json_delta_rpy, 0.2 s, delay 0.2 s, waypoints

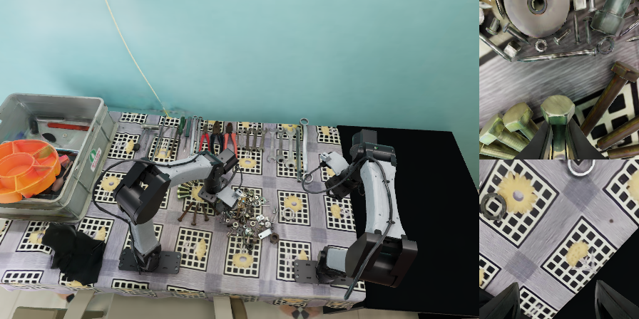R 224 -301 184, 12 11 -99, 63 -78 -1, 57. L 238 101 24, -1 1 -100, -91 42 1, 12. Camera -179 -10 977, 53 2 -85, 6 -100 1

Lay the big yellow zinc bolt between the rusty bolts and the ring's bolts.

{"right": {"position": {"x": 0.1, "y": -0.4, "z": 0.3}, "rotation": {"roll": 0.2, "pitch": -0.1, "yaw": 0.1}, "grip": 0.59}, "left": {"position": {"x": -3.7, "y": 3.2, "z": -6.1}, "rotation": {"roll": 0.2, "pitch": -0.2, "yaw": 0.0}, "grip": 0.19}}
